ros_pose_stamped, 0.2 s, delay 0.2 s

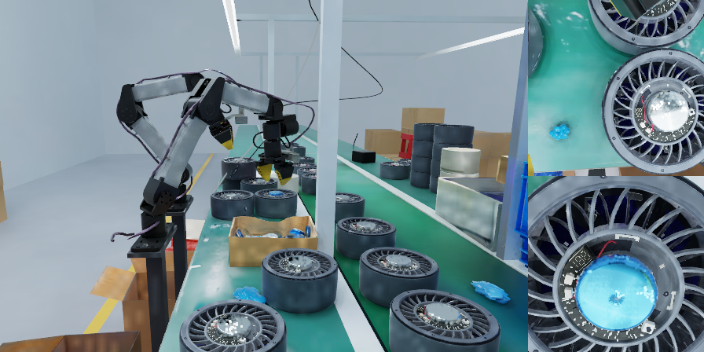R 341 95 116, 8 6 -100, 58 -82 -1, 79. L 189 152 224, 43 -10 -90, -1 -99 10, 80. Camera 255 -1132 369, 4 98 -19, 100 -4 0
right_pose: {position: {x: 0.3410, y: 0.0955, z: 0.1164}, orientation: {x: -0.952, y: -0.301, z: -0.046, w: 0.018}}
right_gripper: {position: 0.0794}
left_pose: {position: {x: 0.1892, y: 0.1516, z: 0.2241}, orientation: {x: 0.974, y: 0.005, z: 0.222, w: 0.051}}
left_gripper: {position: 0.0796}

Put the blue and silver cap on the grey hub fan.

right_pose: {position: {x: 0.3210, y: 0.0810, z: 0.1750}, orientation: {x: -0.953, y: -0.302, z: -0.027, w: 0.010}}
right_gripper: {position: 0.0803}
left_pose: {position: {x: 0.1892, y: 0.1516, z: 0.2241}, orientation: {x: 0.973, y: 0.006, z: 0.223, w: 0.051}}
left_gripper: {position: 0.0798}
